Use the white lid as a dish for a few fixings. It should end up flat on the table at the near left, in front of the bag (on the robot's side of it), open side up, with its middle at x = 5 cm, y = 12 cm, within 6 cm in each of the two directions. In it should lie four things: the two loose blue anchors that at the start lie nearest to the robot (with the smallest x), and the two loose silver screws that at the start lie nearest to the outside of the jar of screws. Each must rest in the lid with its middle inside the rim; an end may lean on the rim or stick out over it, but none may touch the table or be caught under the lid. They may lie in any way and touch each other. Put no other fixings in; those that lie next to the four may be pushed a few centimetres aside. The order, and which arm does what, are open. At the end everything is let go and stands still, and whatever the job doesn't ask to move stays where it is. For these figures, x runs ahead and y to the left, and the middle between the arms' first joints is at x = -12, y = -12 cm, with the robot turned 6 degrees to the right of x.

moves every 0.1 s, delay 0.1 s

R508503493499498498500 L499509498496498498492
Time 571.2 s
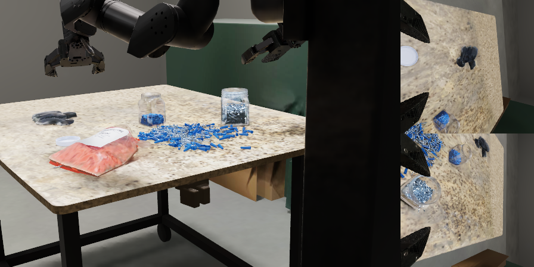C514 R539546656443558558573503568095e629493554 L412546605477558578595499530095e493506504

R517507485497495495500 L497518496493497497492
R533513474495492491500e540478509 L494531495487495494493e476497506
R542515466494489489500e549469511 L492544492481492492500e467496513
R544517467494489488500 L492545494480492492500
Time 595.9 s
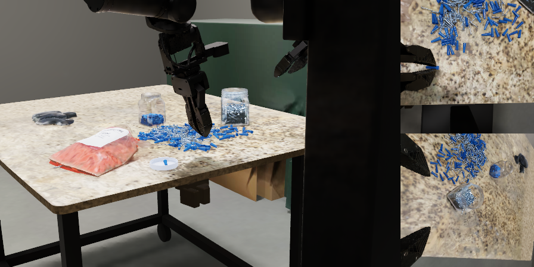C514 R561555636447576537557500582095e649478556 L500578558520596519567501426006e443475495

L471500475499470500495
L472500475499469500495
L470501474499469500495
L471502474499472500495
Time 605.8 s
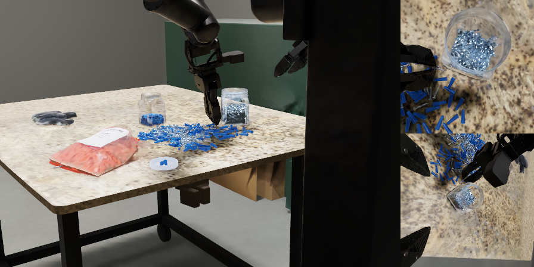C514 R561555636447576537557500582095e649478556 L512589640515597518536511407006e471478567

L501502496
L501502496
L501502497
L500502497
L500502497
L501502497
L501502497
L500502497
L499491495
L498479494
L498471492501498499494
L501467490503495498494
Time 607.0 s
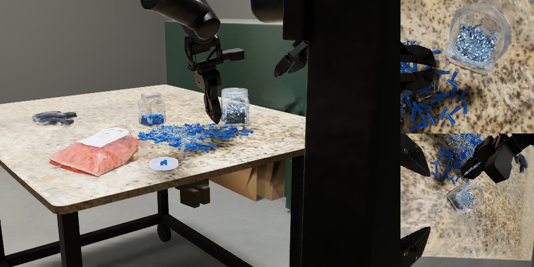C514 R561555636447576537557500582095e649478556 L512584635516597516538509408006e467478563

L508478469504490495494
L515488454504485492494
L516497437502482491494e489539429
L515496436503481492494e498540419
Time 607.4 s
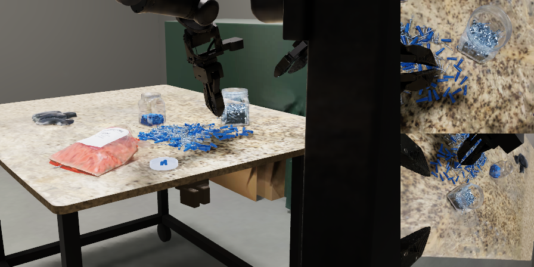C514 R561555636447576537557500582095e649478556 L514579618519595523555509417006e459484546

L510498432503479493494
L504498431502479493494
L494498431501478495494
L488499432500478497494
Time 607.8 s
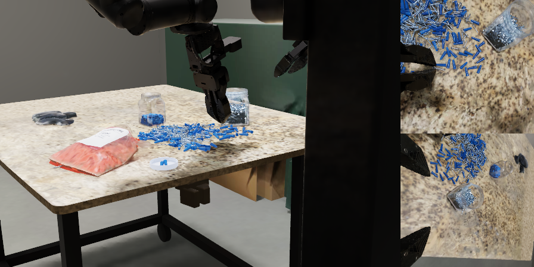C514 R561555636447576537557500582095e649478556 L514578591518593532578507438006e459493513

L481499434498478498494
L475499435497478498494
L467499439496478500494
L462500440494479500494
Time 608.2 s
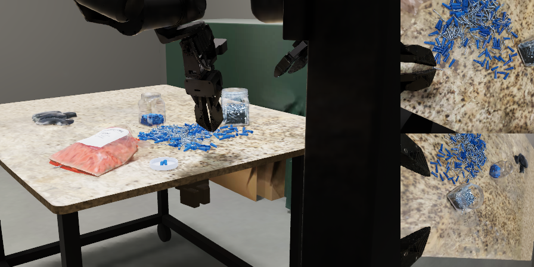C514 R561555636447576537557500582095e649478556 L505578565510594533593502464006e461486484

L459500447494480500494
L454500451494482501494
L458502459494485501494
L460505465495487501494
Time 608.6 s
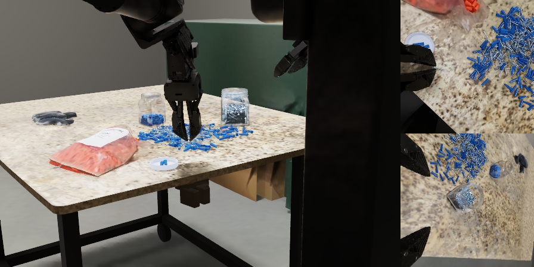C514 R561555636447576537557500582095e649478556 L489578546504596526599499489006e459474469

L473514477497492501494
L482523484498496502494e507500494
L492521492e510507497
L496516496
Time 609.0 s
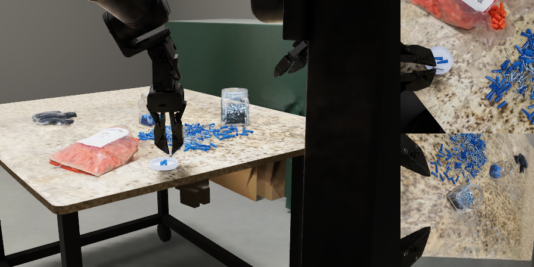C514 R561555636447576537557500582095e649478556 L482585539502597524600499497006e459469465

L496508500
L495502503
L495501503
L495501503
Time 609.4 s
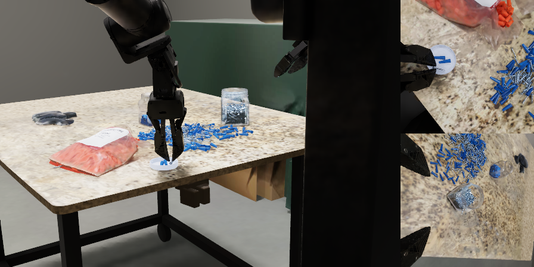C514 R561555636447576537557500582095e649478556 L482587538502597523600499497006e460470465

L495501503
L495501503
L495501503
L495501503
L495501503
L495501503
L495501503
L495501503
L495501503
L495500503501500501514
L495500503501500501510
L496490507500500501508
L499480512
L502478532502506501500
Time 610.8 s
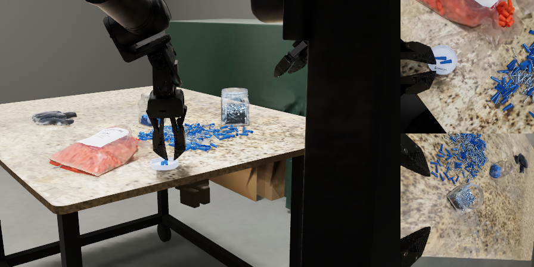C514 R561555636447576537557500582095e649478556 L483584539502598522600499497015e459472467

L504483545503512501500
L508489563503519501500
L509495573503523502500
L510496581504524502500
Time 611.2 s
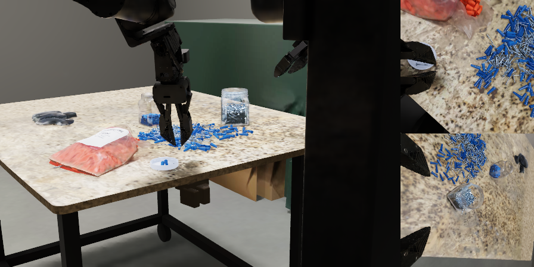C514 R561555636447576537557500582095e649478556 L488581557508597521596498472015e457481481

L509496579504524501500
L509496578504525501500
L507497576503525503500
L508497576503525503500
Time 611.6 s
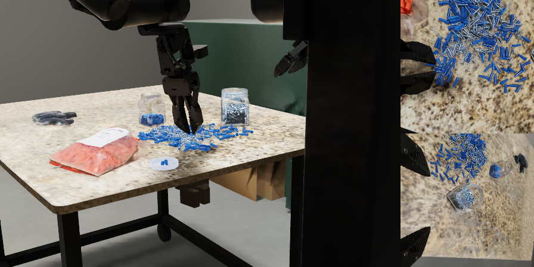C514 R561555636447576537557500582095e649478556 L496581585516597519581498441015e452488511

L508497576503525502500
L506498574503525503500
L506498574503525503500
L507498571502524502500
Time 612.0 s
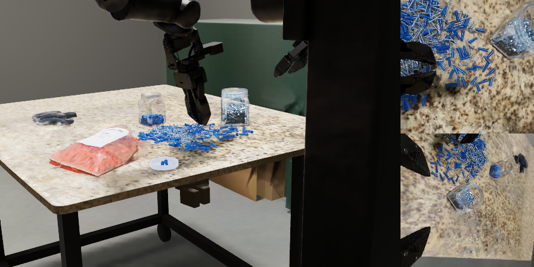C514 R561555636447576537557500582095e649478556 L504581612523596514554499416015e453482542

L505498570502523503500
L503498560502519503500
L503498551502516502500
L500499536502511502500
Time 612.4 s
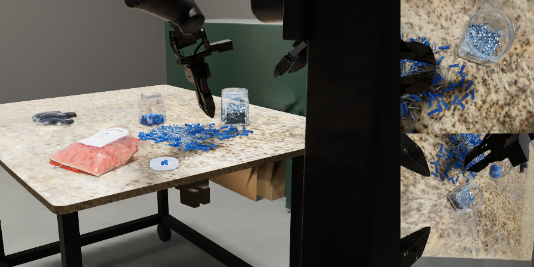C514 R561555636447576537557500582095e649478556 L509581635525596508528501404015e462476562

L500498527501507502500
L499499514501503501500
L498498508e503503500
L497498503
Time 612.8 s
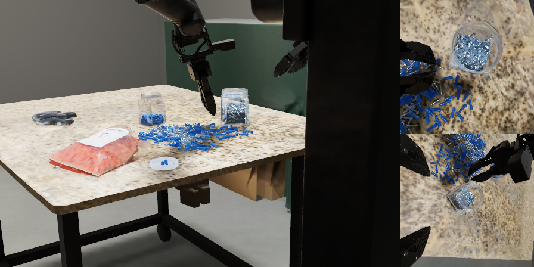C514 R561555636447576537557500582095e649478556 L509581641524597508521503402015e468474568

L501498501
L501498502
L500498503
L499499502
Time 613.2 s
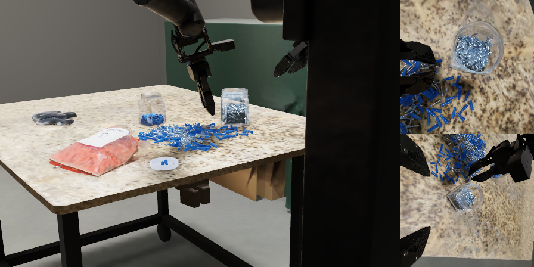C514 R561555636447576537557500582095e649478556 L509581641524597508522503402015e468475567

L499499502
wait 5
L502499501500506500500
L504498501500511500500
L506502501500513500500
L507506501500513501500
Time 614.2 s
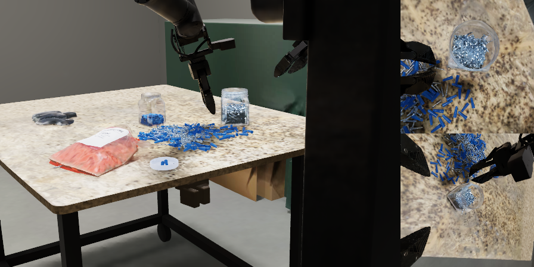C514 R561555636447576537557500582095e649478556 L511581642526596506509503400015e470475569

L506516500500509501500
L505524500500504500500
L503525497
L503520496e517524488
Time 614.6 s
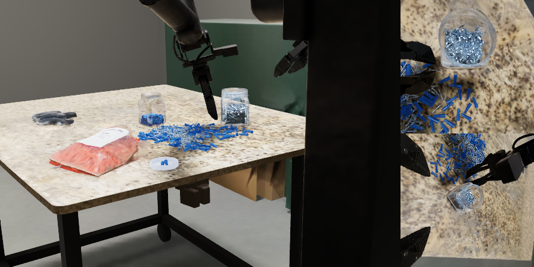C514 R561555636447576537557500582095e649478556 L512588643525597504500504400015e475477570

L506510497
L508506496498498498500
L506506494
L505506494
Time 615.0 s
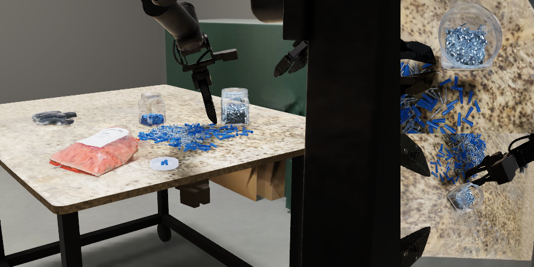C514 R561555636447576537557500582095e649478556 L512589644525597506502506400016e478481567

L505506494
L505506494
L505506494
L505506494
L505506494
L505506494
L505506494
L505506494
L505506494
L503498495499499499494
L501491497499497499494
L500490497500492497495
L501492498502488496500
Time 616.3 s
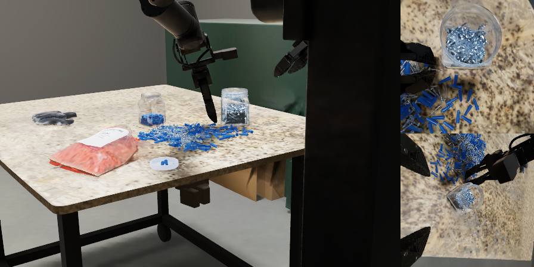C514 R561555636447576537557500582095e649478556 L512586643526596507508505400011e475482565

L503497495501489496500
L506499493500492496500
L505499496500496498500
L503501497
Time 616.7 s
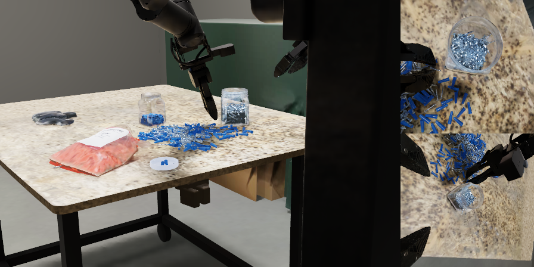C514 R561555636447576537557500582095e649478556 L512585642529595511520506402011e472484562

L503500499
L502500499
L502500499
L502500499
L502500499
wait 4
L502507500
L504513500
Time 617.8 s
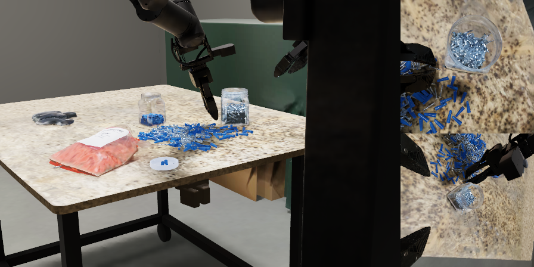C514 R561555636447576537557500582095e649478556 L513586642529595511520506402011e472484561

L504514499
L502512498
L500507499
L500503499
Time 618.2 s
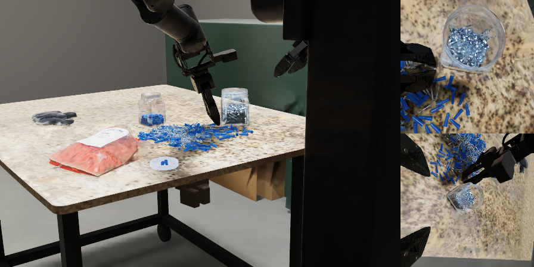C514 R561555636447576537557500582095e649478556 L514590641530595511520506402011e475485562

L499502499
L499502499
L499502499
L499502499
L499502499
L499502499
L499502499
L499502499
L499502499
L499502499
L499502499
L499503498
L498504497
L498504497
L498504497
L498504498
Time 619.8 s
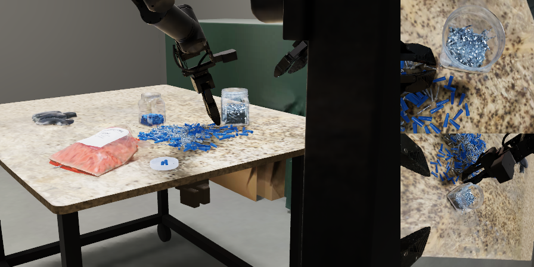C514 R561555636447576537557500582095e649478556 L514590641530595511520506402011e475485562

L498504498
L498504497
L498504497
L498504497
L498504497
L498504497
L498504497
L498504497
L498504497
L498504497
L499503498500500501489
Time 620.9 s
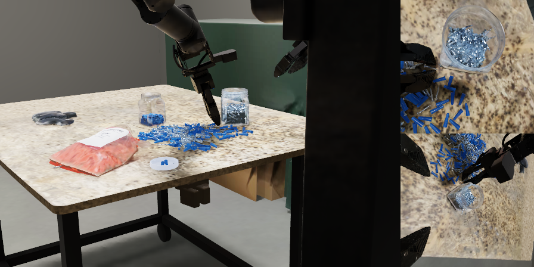C514 R561555636447576537557500582095e649478556 L514590642530595511520506402011e475485562

L500502499500500501489
L499502499500500500494
L499501498
L498501498
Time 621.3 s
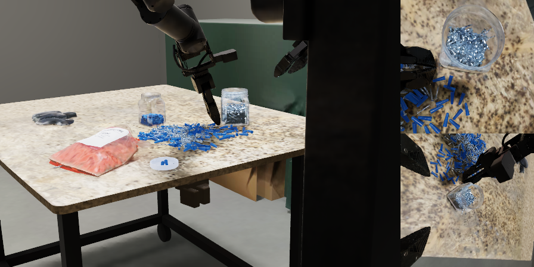C514 R561555636447576537557500582095e649478556 L514590641530595512520506402002e475485562

L499501498
hold
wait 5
L503499499500497501499
L507498498500493501499
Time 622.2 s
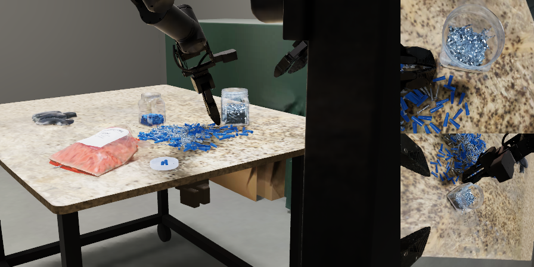C514 R561555636447576537557500582095e649478556 L514590641529595512522506403001e475486561

L508498498500492500499
L507498499500492499499
L505498500500493499499
L504498500500495499499
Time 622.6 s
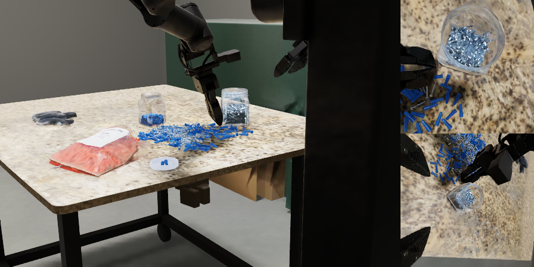C514 R561555636447576537557500582095e649478556 L516590640527595515532506406001e475487559

L503498501501497499499
L502498502
L502498502
L502498502
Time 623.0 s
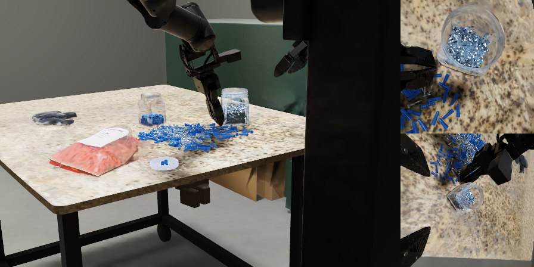C514 R561555636447576537557500582095e649478556 L516590639527595516535506406001e475488559

L501498502
L501499502
L501499502
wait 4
L498488499
L496476497
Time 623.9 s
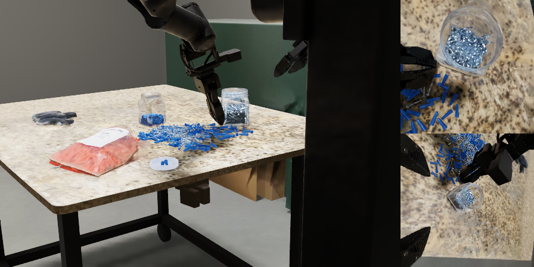C514 R561555636447576537557500582095e649478556 L517588639527595516535506406001e473488557

L496471490500498499499
L499472483501495499499
L507483462501489498499
L516493446501485496499
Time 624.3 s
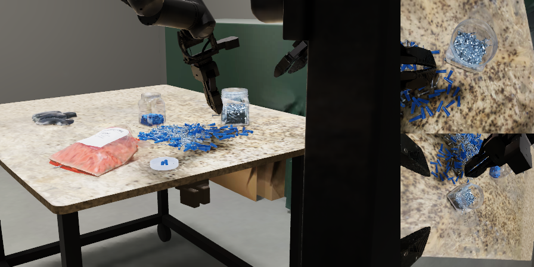C514 R561555636447576537557500582095e649478556 L515578633525595520544507410001e467490548

L517500431500482495499
L513499428500480495499
L506500426500479495499
L500500427500478496499
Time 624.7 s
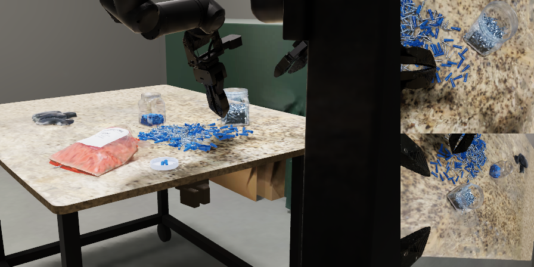C514 R561555636447576537557500582095e649478556 L517577606523593529567506426001e467497522

L490501427499477497499
L485500428498477497499
L475501431497478498499
L470501433497478498499
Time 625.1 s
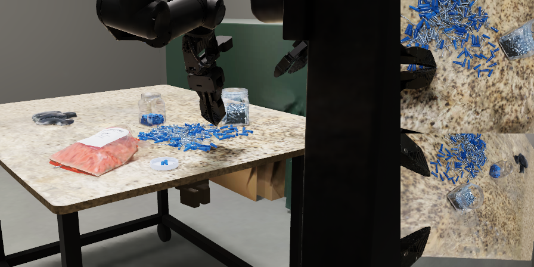C514 R561555636447576537557500582095e649478556 L509577580515593534587503451001e475497490

L462501437497478499499e529470430
L459502438496479499499
L455502444496481500499
L453501449496482500499
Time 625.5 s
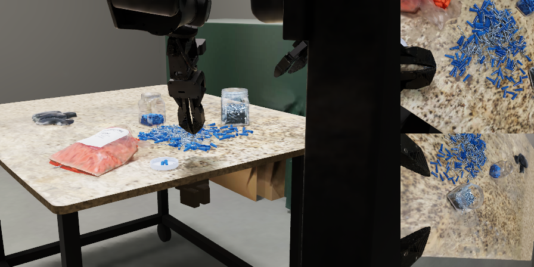C514 R561555636447576537557500582095e649478556 L492577559507594535598501478001e483487466

L457503458496485500499
L462505465497487500499
L474514476498492500499
L485523483498496500499
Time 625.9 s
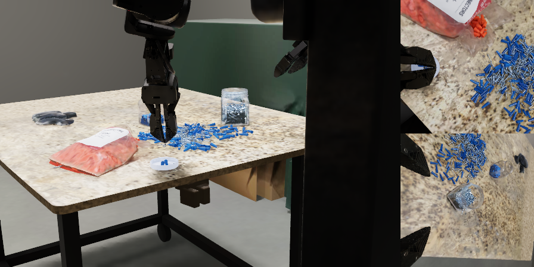C514 R561555636447576537557500582095e649478556 L476580546500595532600501496001e489480458

L495522490
L498517495e506504502
L500509498e505503501
L501503500
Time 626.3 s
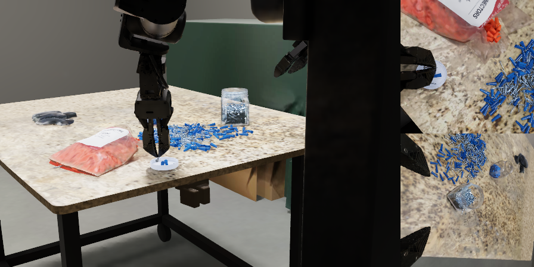C514 R561555636447576537557500582095e649478556 L474587543500595531600501497001e490480458

hold
hold
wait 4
L501489500500500500540
L501477499500500500540
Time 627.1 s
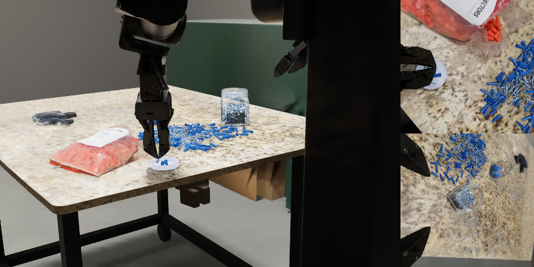C514 R561555636447576537557500582095e649478556 L475585544501595531600500497008e491479457

L504465497501500501540
L509460493500500501539
L510468491500500500528
L508478493500500500517
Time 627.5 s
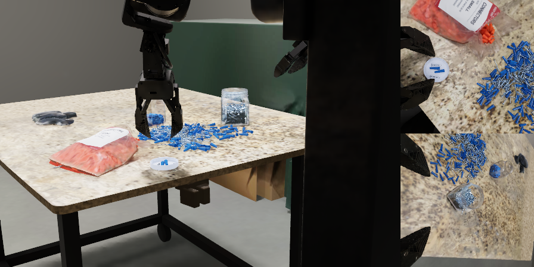C514 R561555636447576537557500582095e649478556 L477572542500595531600501497060e492475453

L505490495500500500506
L501496499
hold
hold
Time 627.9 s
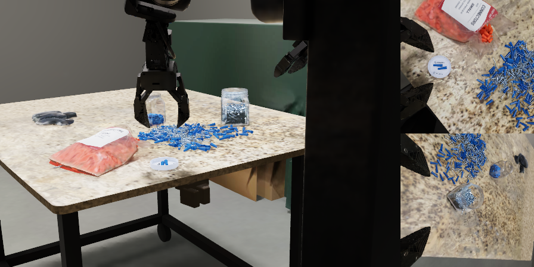C514 R561555636447576537557500582095e649478556 L478569541500595531600501497065e493472452

hold
hold
hold
hold
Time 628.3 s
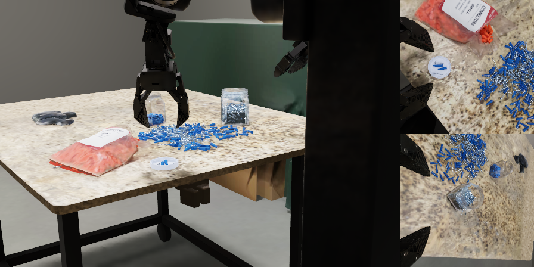C514 R561555636447576537557500582095e649478556 L478569541500595531600501497065e493472451

hold
hold
hold
hold
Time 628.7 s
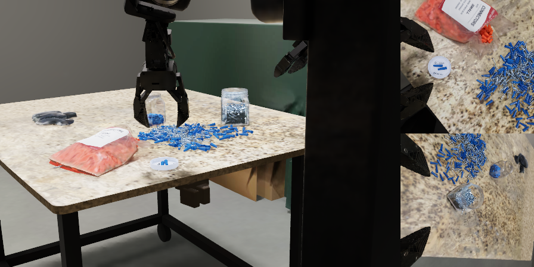C514 R561555636447576537557500582095e649478556 L478569541500595531600501497065e493472451

hold
hold
hold
hold
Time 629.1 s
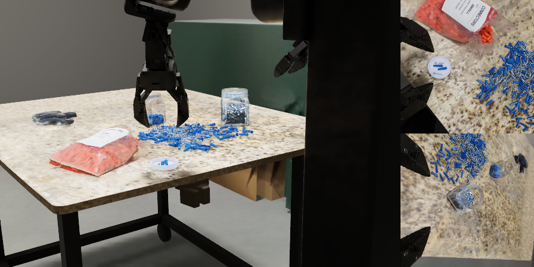C514 R561555636447576537557500582095e649478556 L478569541500595531600501497065e493472451

done
